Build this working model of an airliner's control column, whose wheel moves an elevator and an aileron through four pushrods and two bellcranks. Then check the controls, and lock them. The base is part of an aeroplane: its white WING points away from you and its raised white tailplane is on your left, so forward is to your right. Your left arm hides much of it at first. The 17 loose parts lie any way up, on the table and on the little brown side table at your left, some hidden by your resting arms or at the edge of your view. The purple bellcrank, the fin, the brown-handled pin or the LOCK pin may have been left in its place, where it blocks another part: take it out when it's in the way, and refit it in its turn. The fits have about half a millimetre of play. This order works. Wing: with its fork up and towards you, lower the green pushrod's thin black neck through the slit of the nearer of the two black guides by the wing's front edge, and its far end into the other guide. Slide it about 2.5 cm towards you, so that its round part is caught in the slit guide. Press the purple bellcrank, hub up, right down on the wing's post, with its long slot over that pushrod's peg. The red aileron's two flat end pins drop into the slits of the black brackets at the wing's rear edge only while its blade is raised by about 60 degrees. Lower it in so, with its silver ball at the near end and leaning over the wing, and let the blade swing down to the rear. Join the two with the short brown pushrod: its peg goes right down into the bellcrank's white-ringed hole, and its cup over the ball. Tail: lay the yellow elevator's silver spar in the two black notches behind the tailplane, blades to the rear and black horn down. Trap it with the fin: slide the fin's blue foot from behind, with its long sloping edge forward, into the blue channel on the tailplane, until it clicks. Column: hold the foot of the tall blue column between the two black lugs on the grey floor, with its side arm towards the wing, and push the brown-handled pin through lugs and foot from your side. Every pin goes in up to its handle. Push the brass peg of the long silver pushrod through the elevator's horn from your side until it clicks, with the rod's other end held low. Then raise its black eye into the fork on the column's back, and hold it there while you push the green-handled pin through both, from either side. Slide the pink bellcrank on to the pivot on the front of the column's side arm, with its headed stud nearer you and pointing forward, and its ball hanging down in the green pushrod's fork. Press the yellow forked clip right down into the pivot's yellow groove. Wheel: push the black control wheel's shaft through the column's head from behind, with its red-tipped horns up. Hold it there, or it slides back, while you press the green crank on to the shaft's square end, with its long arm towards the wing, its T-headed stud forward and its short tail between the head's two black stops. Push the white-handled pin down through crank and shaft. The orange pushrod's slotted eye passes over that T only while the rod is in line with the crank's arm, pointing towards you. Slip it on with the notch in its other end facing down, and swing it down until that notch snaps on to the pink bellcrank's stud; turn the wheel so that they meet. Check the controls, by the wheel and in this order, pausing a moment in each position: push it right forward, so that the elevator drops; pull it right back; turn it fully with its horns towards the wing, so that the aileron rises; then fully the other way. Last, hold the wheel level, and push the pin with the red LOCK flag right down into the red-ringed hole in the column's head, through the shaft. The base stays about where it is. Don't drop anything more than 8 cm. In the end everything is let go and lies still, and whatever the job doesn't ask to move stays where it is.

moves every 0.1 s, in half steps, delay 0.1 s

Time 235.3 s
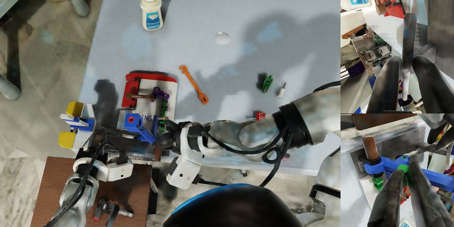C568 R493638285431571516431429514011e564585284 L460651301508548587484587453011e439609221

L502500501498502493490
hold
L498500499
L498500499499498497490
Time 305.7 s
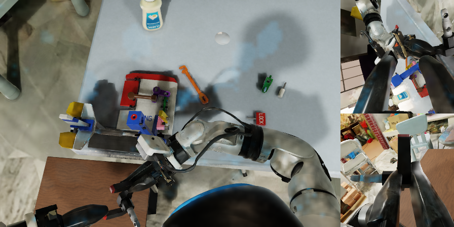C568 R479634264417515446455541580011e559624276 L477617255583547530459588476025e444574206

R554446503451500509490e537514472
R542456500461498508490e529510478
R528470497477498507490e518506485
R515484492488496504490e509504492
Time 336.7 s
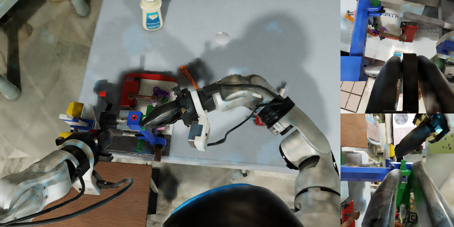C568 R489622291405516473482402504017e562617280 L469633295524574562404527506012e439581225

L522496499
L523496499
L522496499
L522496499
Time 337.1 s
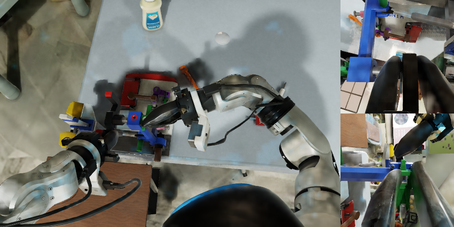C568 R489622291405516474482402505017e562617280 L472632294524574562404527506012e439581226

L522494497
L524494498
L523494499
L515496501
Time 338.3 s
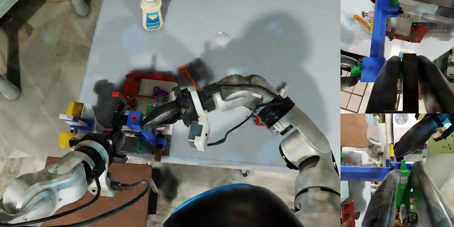C568 R489622291405516474482402504018e562617280 L475631294525574562404527506012e440580227

R500500500502500501506
hold
hold
hold
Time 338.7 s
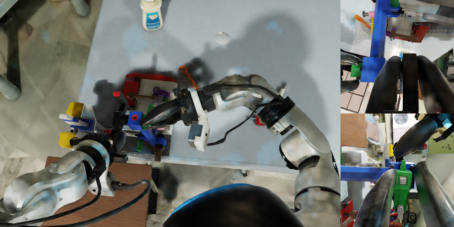C568 R489622291405516474482402504026e562617280 L476631294525574562404527507012e440580227

R508500503
R517498506
R528496510
R533494513
R530494510
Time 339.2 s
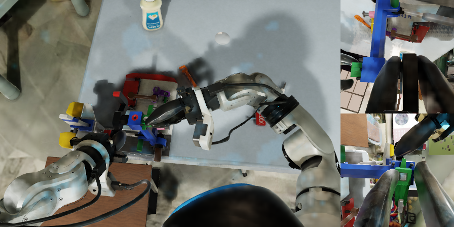C568 R492622292405516473482402503026e563616280 L476631294525574562404527507012e440580227

R521496507
R518498508
R518498510
R520498511
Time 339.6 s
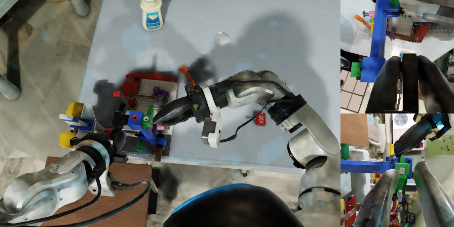C568 R495621293405516473483402503026e565615280 L476631294525574562404527507012e440580227

R520496509
R520496509
R516496508
R510500508
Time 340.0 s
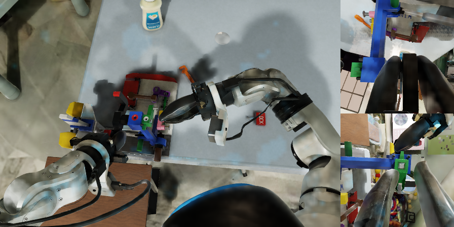C568 R498620293405516473483402503026e566614280 L476631294525574562404527507012e440580227

R506500506
R504502506
R503500503
R505500504
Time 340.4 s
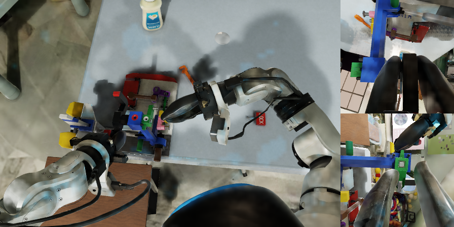C568 R498620294405516473483402503026e567614280 L476631294525574562404527507012e440580227

R503500503
hold
hold
hold
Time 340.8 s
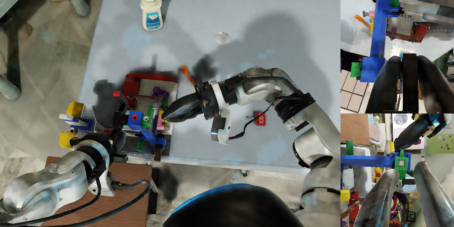C568 R499620294405516473483402504026e567613279 L476631294525574562404527507012e440580227

R505504504501504492500
R508506503501508485500
R533516509502514469500
R556528517503520459500
R585540529503524448500
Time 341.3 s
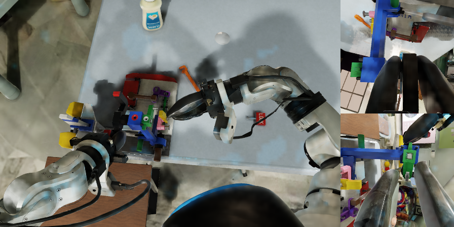C568 R503622296406529481470405504026e572610278 L476631294525574562404527507012e440580227

R599548533501526446500
R610552537502528444500
R616554539503528446500
R617556542503526446500
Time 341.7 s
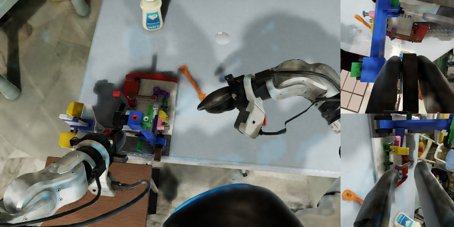C568 R521630303420560497440420509026e580601274 L476631294525574562404527507012e440580227

R622558545504528444500
R628560547505528442500
R631558549505530441500
R634558547506530439500
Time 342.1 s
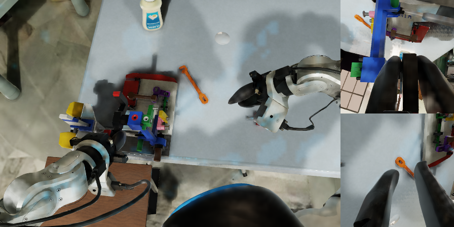C568 R540639310444582509420443519026e583598272 L476631294525574562404527507012e440580227

R636556548507532437500
R632554547507532437500
R625552542504532438500
R599540531503526446500
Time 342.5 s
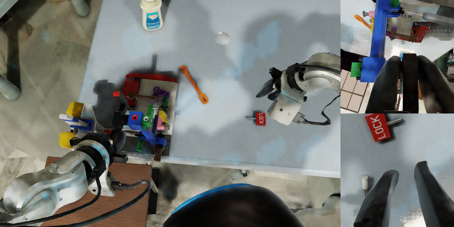C568 R561649318478596520409473532026e582598273 L476631294525574562404527507012e440580227

R577528522503524453500
R549516510503516467500
R528510505501510477500
R514506503500504487500
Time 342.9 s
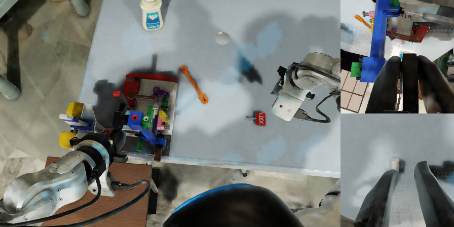C568 R571653322504597522410493544026e580599274 L476631294525574562404527507012e440580227

R510504501501502492500
R508502501
R506500500
R508500501
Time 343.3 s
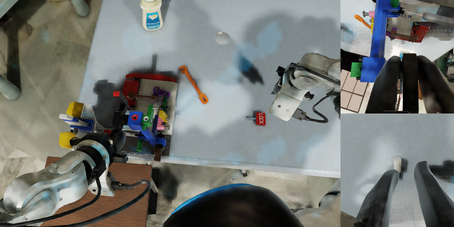C568 R571654322506597522411495545026e580600274 L476631294525574562404527507012e440580227

R508500501
R506500500
hold
hold
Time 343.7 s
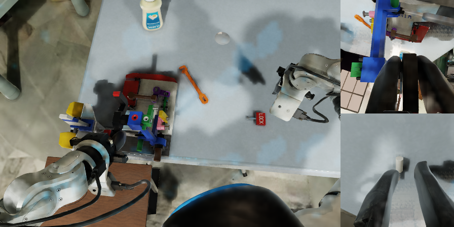C568 R572654322507597523411496544026e580600274 L476631294525574562404527507012e440580227

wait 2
R502506501
R503512503
R503514503
R501518503
R501518503
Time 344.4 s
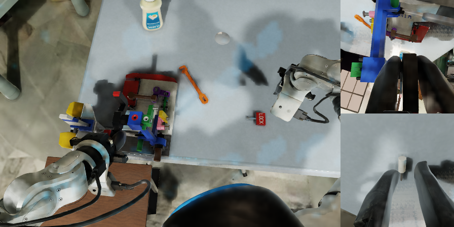C568 R573655322508597523411497545026e580600274 L476631294525574562404527507012e440580227

R501520503
R499520502
R499518504
R499516504
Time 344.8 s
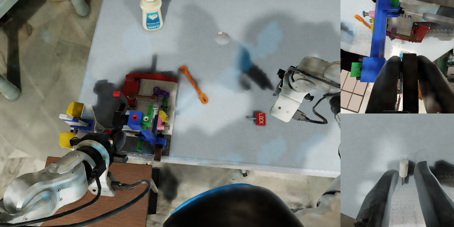C568 R574658323508597523411497545026e579602275 L476631294525574562404527507012e440580227

R499518504
R499518504
R499518504
R499518504
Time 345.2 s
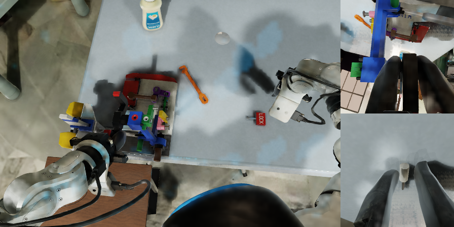C568 R575661323508597523411497545026e578603276 L476631294525574562404527507012e440580227

R499518504
R497512501
R497510501
R496510501
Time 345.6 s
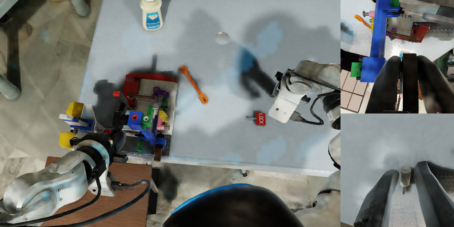C568 R575663324508597523411497545026e576604277 L476631294525574562404527507012e440580227

R497508501
R496504501
R496504501
R494502500
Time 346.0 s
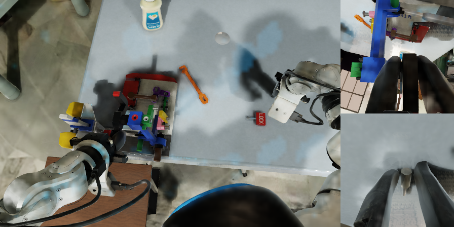C568 R575664324508597523411497545026e576604277 L476631294525574562404527507012e440580227

R496502499
R496502499
hold
R497500501498498499474
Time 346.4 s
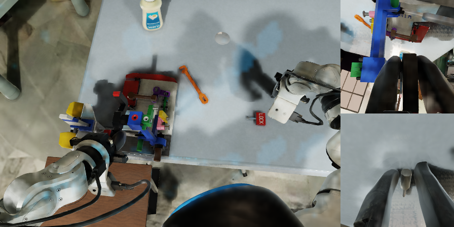C568 R575664324508597522411497545026e576605277 L476631294525574562404527507012e440580227

R497500501498498499474
R500500500498500499488
R503502497500502500491
R503500499500500500491
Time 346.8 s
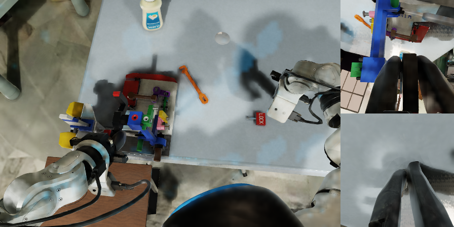C568 R574664324508597522410497544010e575604278 L476631294525574562404527507012e440580227

R501500498500500500491
R503490499
R501476498
R501466498
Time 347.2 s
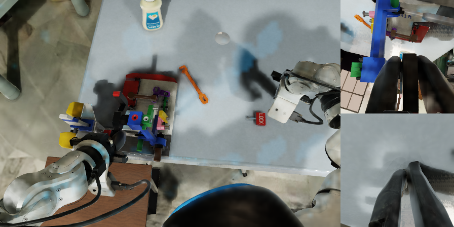C568 R575663324509597522410498544010e576604277 L476631294525574562404527507012e440580227

R495462503
R492474504
R492486504
R495494503
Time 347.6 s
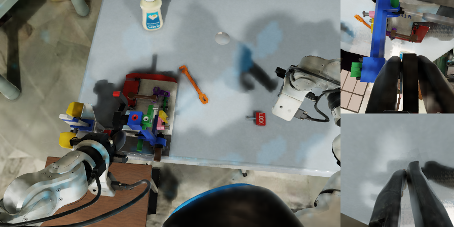C568 R576659324509597521410499544010e577602277 L476631294525574562404527507012e440580227

R495494503
R495494503
R497494503
R499496502
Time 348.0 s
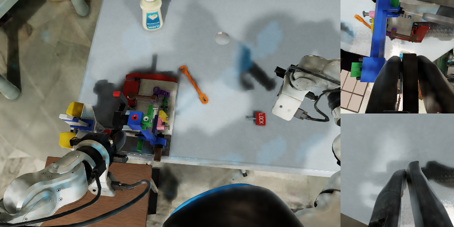C568 R575659324509597522410498544010e577602277 L476631294525574562404527507012e440580227

hold
hold
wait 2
R484492509505504504491
R470482519508506509491
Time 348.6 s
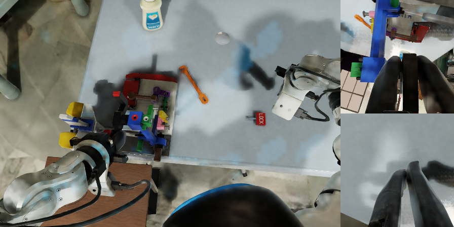C568 R575658324508597522410497544010e577602277 L476631294525574562404527507012e440580227

R444460536513512519491
R425446548514516526491
R401430549515520537491
R390420543513522542491
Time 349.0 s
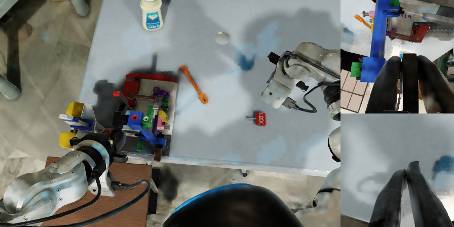C568 R564650331499595530415483550010e575601279 L476631294525574562404527507012e440580227

R384414531507522547491
R374410523504516552491
R373410508495514558491
R370410496492510561491
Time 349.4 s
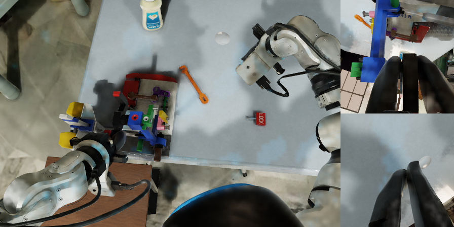C568 R544635337477590536430459558010e570599282 L476631294525574562404527507012e440580227

R369410481485506563491
R368410472481504563491
R369412462476504566491
R371418457473502569491e480494508
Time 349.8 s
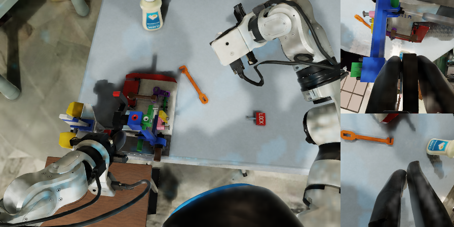C568 R522619335447579531452442566010e565598284 L476631294525574562404527507012e440580227

R381422447465502566491e483498507
R385430440459502564491
R397442436451504557491
R409448433449504552491
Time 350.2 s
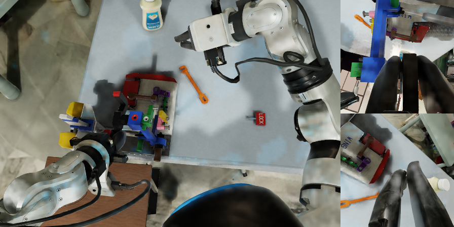C568 R503606327421558519478444580010e561599286 L476631294525574562404527507012e440580227

R421464427442506542491
R429476421438504534491
R445496414439502519491
R455510413442500510491
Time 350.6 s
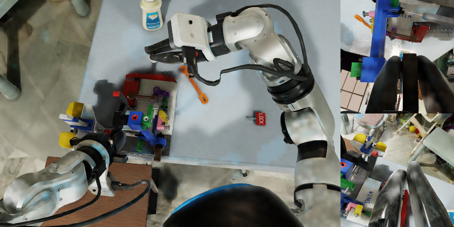C568 R490600316409541505493471596010e557603286 L476631294525574562404527507012e440580227

R471518416452498499491
R479520423460496493491
R489520437472494490491
R493520445477494492491
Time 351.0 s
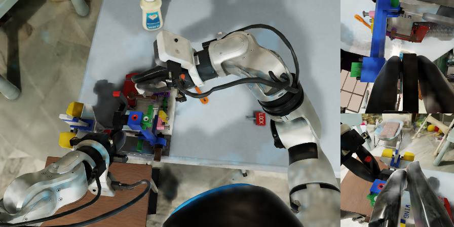C568 R485603303409542493493500600010e555607286 L476631294525574562404527507012e440580227

R496514461485496493491
R495508471491496495491
R495502484
R495498490
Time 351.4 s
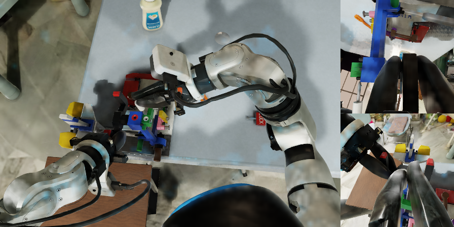C568 R485606298411545488492510599010e554608285 L476631294525574562404527507012e440580227

R494496492
R494496494
R494496494
R496496494
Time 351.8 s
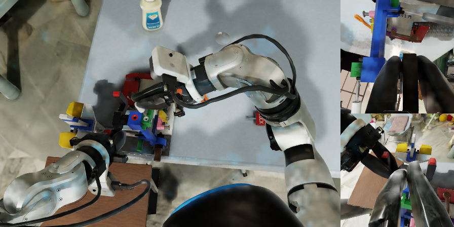C568 R485606297412545488491510599010e553608285 L476631294525574562404527507012e440580227

R497496497
R496498499
R498500499
hold
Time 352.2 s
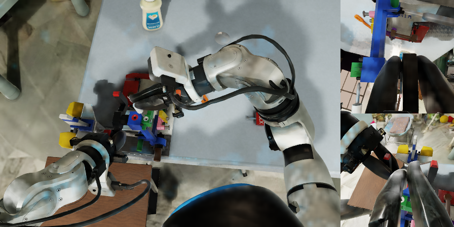C568 R484606297411545487490510599010e553608285 L476631294525574562404527507012e440580227

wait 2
R502504501500502500491
R504508501502506501491
R504510499
R503508499
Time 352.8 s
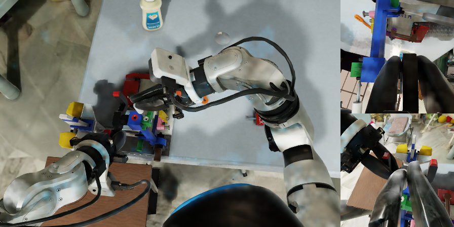C568 R485607297411544489492509599010e553609285 L476631294525574562404527507012e440580227

R503506499
R501508498
R503510499
R503512499
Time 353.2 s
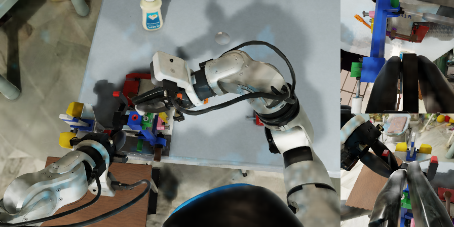C568 R485608297411545490493509599010e554611285 L476631294525574562404527507012e440580227

R503512499
R502512501e515500499
R504514499e516498497
R504518499
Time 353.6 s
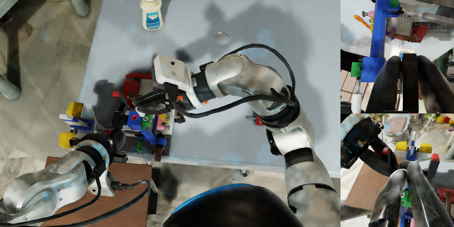C568 R485609296411544490492508599010e555612284 L475631294525574562404527506012e440580227

R504520499
R504514499
R503514499
R503512499
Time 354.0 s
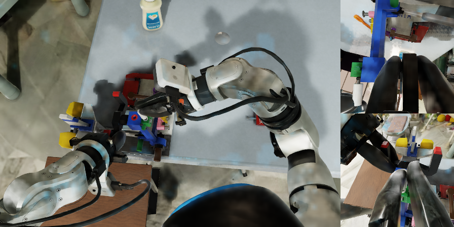C568 R486612296411544490493509599010e557613283 L475631294525574562404527506012e440580227

R504514499
R504516499
R503512499
R500504500
